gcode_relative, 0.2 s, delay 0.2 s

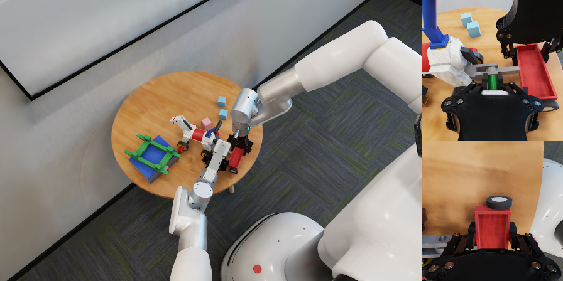R 435 -31 40, -4 -3 -100, -89 -45 5, 39. L 468 36 39, 46 -73 -50, -88 -45 -15, 13. Camera 134 358 932, 38 -33 -86, -64 -77 0

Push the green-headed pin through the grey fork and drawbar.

T1 G91 G1 X-0.1 Y-0.5 Z0.1 A-0.1 B0.0 C-0.1 S50.1
T2 G91 G1 X-0.5 Y0.1 Z-0.3 A0.0 B0.0 C0.0 S28.3
